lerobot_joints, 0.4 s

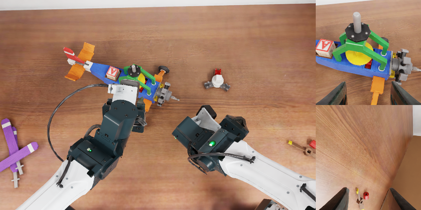R joints 44 81 44 -50 54 -4, 252 -194 132, 58 -56 -59, 43 -41 81, 41. L joints -36 67 38 -6 -19 -15, 317 85 180, 81 -19 -56, -20 -98 4, 46. Camera 24 20 904, 36 0 -93, -3 -100 -1
{"right_j1.pos": 43.8, "right_j2.pos": 80.5, "right_j3.pos": 43.8, "right_j4.pos": -50.0, "right_j5.pos": 54.1, "right_j6.pos": -4.4, "right_grip.pos": 44, "left_j1.pos": -36.1, "left_j2.pos": 67.5, "left_j3.pos": 37.5, "left_j4.pos": -5.6, "left_j5.pos": -18.8, "left_j6.pos": -15.4, "left_grip.pos": 49}

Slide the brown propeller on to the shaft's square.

{"right_j1.pos": 31.7, "right_j2.pos": 78.0, "right_j3.pos": 43.8, "right_j4.pos": -52.7, "right_j5.pos": 46.9, "right_j6.pos": -21.0, "right_grip.pos": 37, "left_j1.pos": -35.6, "left_j2.pos": 71.2, "left_j3.pos": 16.7, "left_j4.pos": 23.6, "left_j5.pos": -11.1, "left_j6.pos": -5.9, "left_grip.pos": 49}
